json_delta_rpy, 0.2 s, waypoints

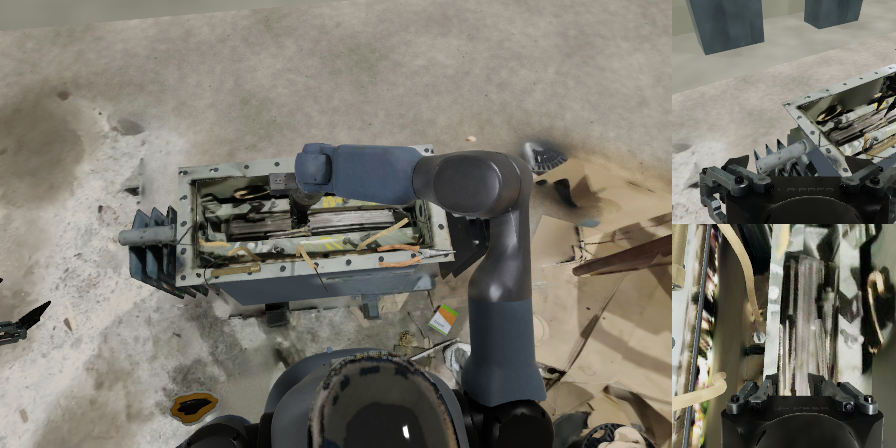R 484 102 622, 0 26 -97, 100 2 0, 32. L 300 569 909, 70 -39 -60, -49 -87 0, 103. Camera 85 34 1658, 34 -4 -94, -12 -99 0

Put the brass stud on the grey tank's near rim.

{"right": {"position": {"x": -2.4, "y": 8.1, "z": -31.2}, "rotation": {"roll": -0.2, "pitch": 0.4, "yaw": 0.1}, "grip": 0.30}}
